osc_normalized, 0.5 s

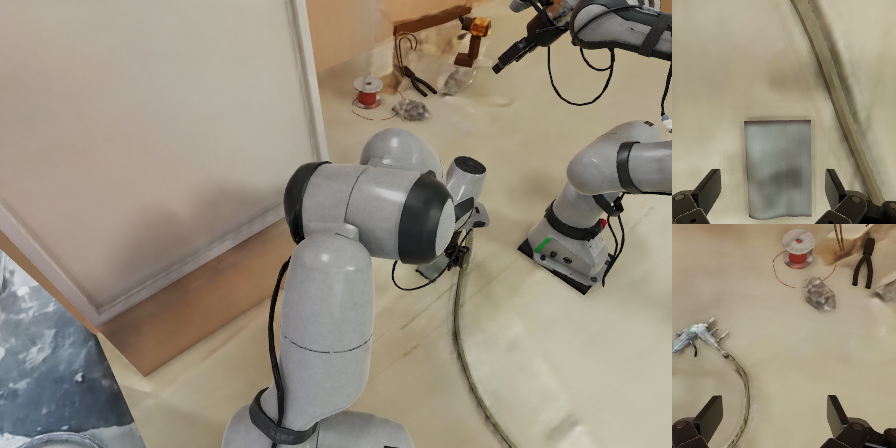R 345 -498 399, 48 0 -88, -2 -100 -1, 90. L 187 -132 26, 0 2 -100, -100 -8 0, 90. Camera -89 489 945, 47 -42 -78, -67 -74 0

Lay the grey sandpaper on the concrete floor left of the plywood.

[0.000, 0.000, 0.000, 0.000, 0.000, 0.000, -1.00, -0.011, 0.013, -0.086, -0.005, 0.011, 0.016, -1.00]
